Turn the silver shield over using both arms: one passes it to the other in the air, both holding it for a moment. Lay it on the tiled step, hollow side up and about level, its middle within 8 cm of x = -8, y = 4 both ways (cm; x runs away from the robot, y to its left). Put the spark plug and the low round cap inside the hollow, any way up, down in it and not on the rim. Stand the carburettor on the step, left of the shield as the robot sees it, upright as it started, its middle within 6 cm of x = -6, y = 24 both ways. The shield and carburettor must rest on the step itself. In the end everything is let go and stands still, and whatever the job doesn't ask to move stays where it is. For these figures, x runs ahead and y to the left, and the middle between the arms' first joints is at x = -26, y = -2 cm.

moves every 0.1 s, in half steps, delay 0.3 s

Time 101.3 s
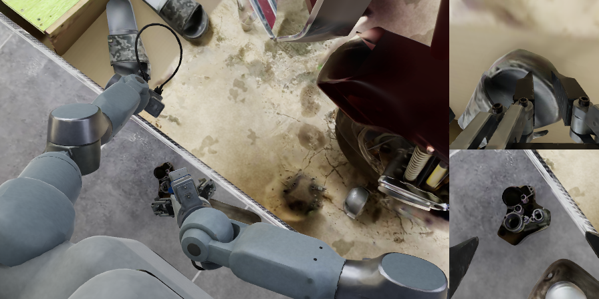C579 R472801286476589539592508539101e573708228 L437868375492590542441530425017e433724295

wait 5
L503500500
L504500499
L508500501
L513502500500500497500
L517502499502500496500
L523500500502500496500
L529500498501500494500
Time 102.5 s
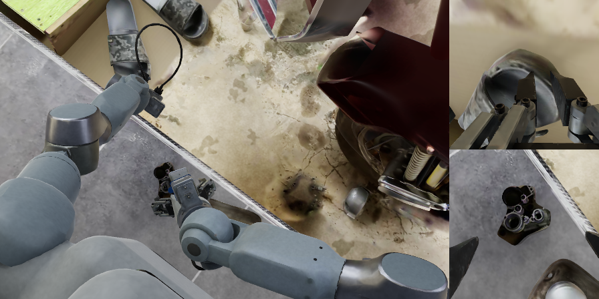C579 R472801286476589539592508539101e573708228 L437868375492590543442530425016e433724295

L532502495502500493500
L530502497502498493500
L529502495501498494500
L535502496501500492500
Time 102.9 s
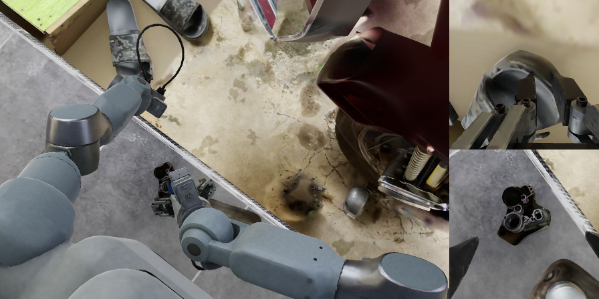C579 R472801286476589539592508539101e573708228 L440868375494590544443533425016e433724294

L538502496501500492500
L533502494499500493500
L535502493501500494500
L528502496
